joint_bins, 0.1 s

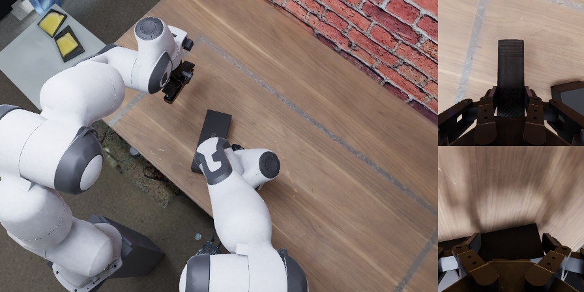R joints 28 29 10 -125 54 156 22, 433 131 27, -9 44 -89, -99 -17 1, 85. L joints 16 11 0 -131 -7 149 -38, 542 397 140, 13 -3 -99, 25 -97 6, 35. Camera 184 -79 1325, 22 19 -96, 65 -76 0

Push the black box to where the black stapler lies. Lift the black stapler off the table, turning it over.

132 132 126 135 124 127 135 255 129 130 129 139 125 110 124 1
